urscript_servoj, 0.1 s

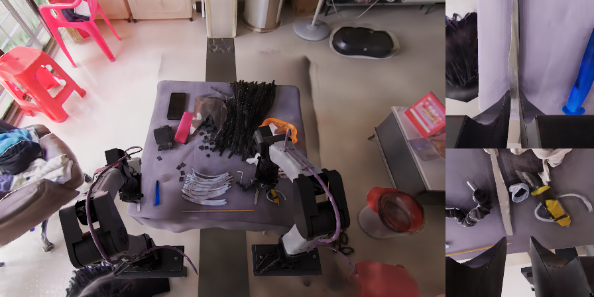R joints 12 94 60 -57 1 29, 233 -165 53, 0 -2 -100, -28 -96 2, 26. L joints 20 84 41 -37 2 13, 208 307 15, 18 3 -98, 12 -99 -1, 9. Camera -86 -23 886, 51 1 -86, -1 -100 -1
servoj([0.2163, 1.6412, 1.0456, -0.9874, 0.0230, 0.5018]) # right
rq_move(180) # right
servoj([0.3443, 1.4693, 0.7175, -0.6447, 0.0327, 0.2250]) # left
rq_move(229) # left

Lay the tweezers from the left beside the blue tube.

servoj([0.2323, 1.6566, 1.0766, -0.9839, 0.0004, 0.5114]) # right
rq_move(182) # right
servoj([0.3594, 1.4622, 0.7154, -0.6423, 0.0353, 0.2296]) # left
rq_move(255) # left
